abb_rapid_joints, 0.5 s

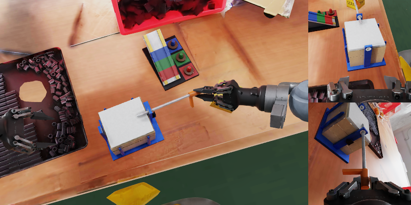R joints 13 18 -80 105 -2 21 6, 466 -124 119, 47 79 -39, 56 7 82, 17. L joints 8 -21 19 -83 -27 7 87, 445 292 172, -2 -64 -77, -100 4 0, 69. Camera 210 80 837, 34 -9 -94, -27 -96 0
T_ROB_R: MoveAbsJ [12.6,17.7,-80.1,105.2,-1.9,21.3,5.5], vmax, fine, tool0;
T_ROB_R: g_MoveTo 16.8;
T_ROB_L: MoveAbsJ [7.9,-20.6,18.9,-82.7,-26.6,6.9,87.4], vmax, fine, tool0;
T_ROB_L: g_MoveTo 69.2;

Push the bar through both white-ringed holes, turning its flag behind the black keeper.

T_ROB_R: MoveAbsJ [7.7,25.0,-75.4,111.2,-1.2,8.3,5.2], vmax, fine, tool0;
T_ROB_R: g_MoveTo 0.0;
T_ROB_L: g_MoveTo 69.8;
